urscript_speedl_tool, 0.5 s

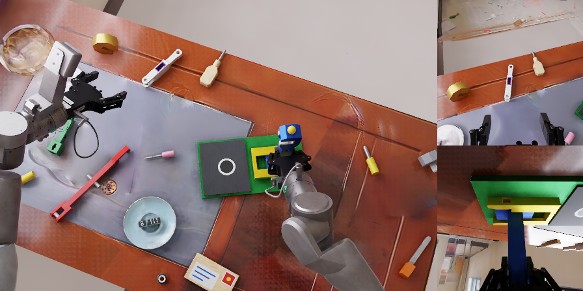R 142 991 307, -5 71 70, -100 2 -9, 24. L -230 913 427, 50 58 64, 80 -3 -60, 70. Camera 1093, 0 95 31, 100 0 0

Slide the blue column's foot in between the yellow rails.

speedl(in_tool([-0.001, -0.003, 0.001, 0.01, 0.00, 0.00]), a=5) # right
rq_move(220) # right
speedl(in_tool([0.000, 0.000, 0.000, 0.00, 0.00, 0.00]), a=5) # left
rq_move(0) # left
